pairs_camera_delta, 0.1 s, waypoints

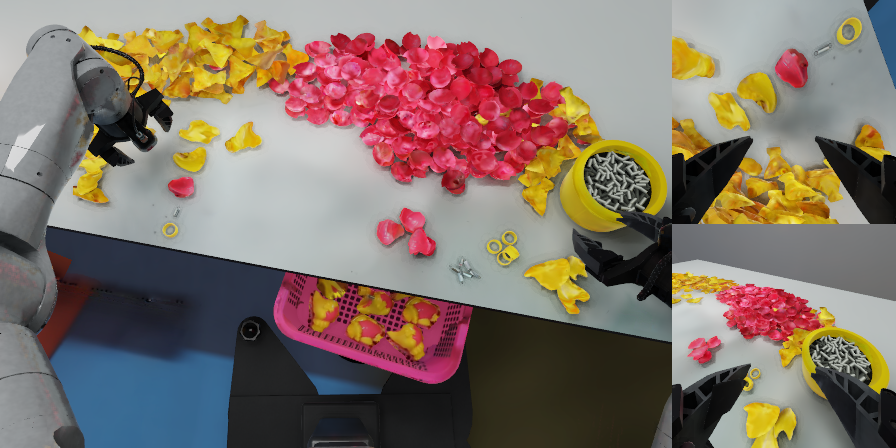R 409 8 736, -32 -53 78, 93 -34 14, 79. L -350 -149 885, 0 23 97, -69 70 -17, 78. Camera 853, -1 -32 -95

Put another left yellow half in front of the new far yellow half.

L: position x=-41 y=+10 z=-1 rotation rx=+1.9 ry=+1.8 rz=+14.7 grip=+1
